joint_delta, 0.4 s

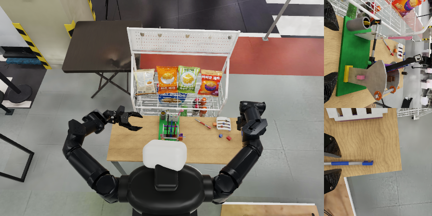R joints 96 -133 -69 -38 -104 67 -11, 464 -581 49, 0 -29 -96, -14 -95 29, 22. L joints 92 130 46 -73 73 -29 -49, 475 141 138, 5 -88 -47, -100 -5 0, 80. Camera -112 20 1347, 50 -1 -86, 0 -100 1

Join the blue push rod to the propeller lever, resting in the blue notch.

R529470518553528476562501 L500500500500500500500501
